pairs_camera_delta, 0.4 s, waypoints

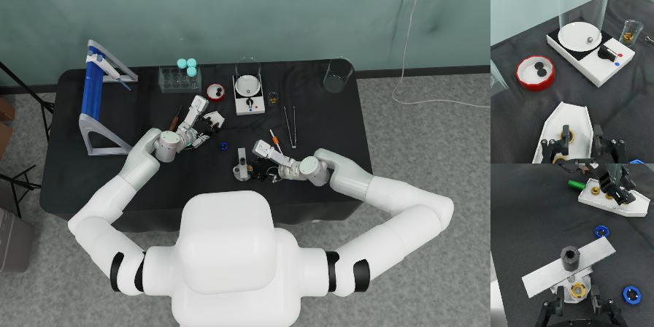R 27 14 1224, -71 -5 70, 37 -87 32, 35. L -124 -150 1304, 46 -39 80, 81 54 -21, 32. Camera 1229, 0 -34 -94

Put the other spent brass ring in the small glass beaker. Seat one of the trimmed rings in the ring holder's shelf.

R: position x=-1 y=-3 z=-2 rotation rx=+0.1 ry=-0.3 rz=+0.1 grip=-1 | L: position x=-47 y=+19 z=-1 rotation rx=-1.4 ry=-1.7 rz=+0.0 grip=+1
